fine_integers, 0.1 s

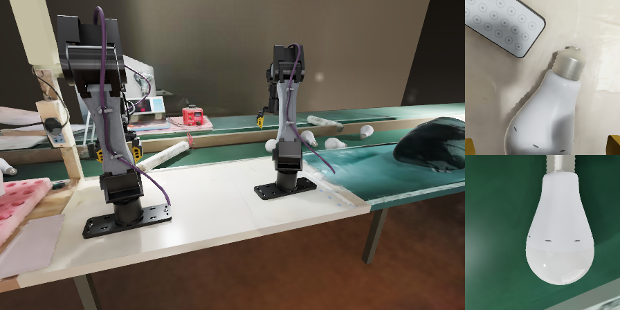R 368 -385 103, 4 1 -100, -59 -81 -3, 93. L 183 249 98, -5 3 -100, 0 -100 -3, 70. Camera -526 150 366, 87 -33 -37, -35 -94 0
36760,-38508,10267,-29668,9729,-638,9255,18298,24892,9777,-31086,53,851,6989

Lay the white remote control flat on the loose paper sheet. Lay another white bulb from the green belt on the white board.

35993,-38514,9585,-29798,9804,186,9300,19455,25401,11668,-30978,-4427,813,6922
